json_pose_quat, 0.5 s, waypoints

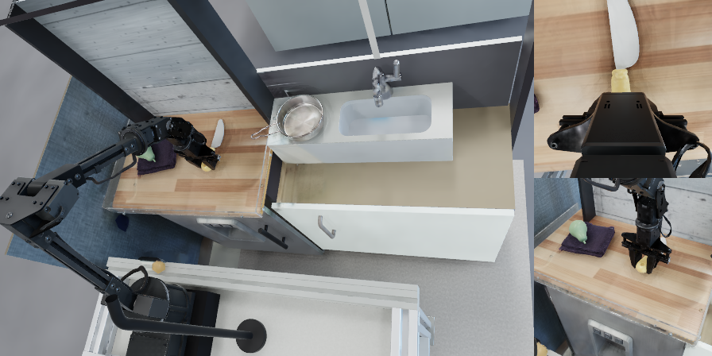R 301 -27 24, -2 1 -100, -13 -99 0, 26. Camera -11 -501 700, 34 41 -85, 13 -91 -39
{"arm": {"position": [0.301, -0.027, 0.024], "rotation": [0.002, -0.998, 0.064, 0.010], "gripper": 0.026}}

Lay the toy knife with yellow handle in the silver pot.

{"arm": {"position": [0.305, -0.026, 0.061], "rotation": [0.001, -0.998, 0.063, -0.002], "gripper": 0.000}}
